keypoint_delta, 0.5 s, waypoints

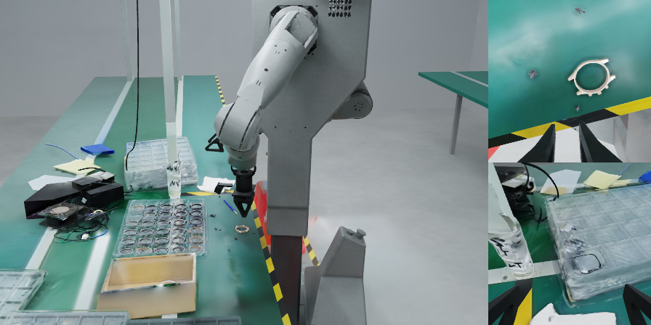R -148 699 2134, -91 40 7, 8 0 100, 89. L 1 801 1674, 0 100 1, 19 -1 98, 20. Base. Camera 875, 0 34 94, 100 0 0

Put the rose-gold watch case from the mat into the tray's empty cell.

R500500500500500500500500500 L494519506487501502505500491 B500500500
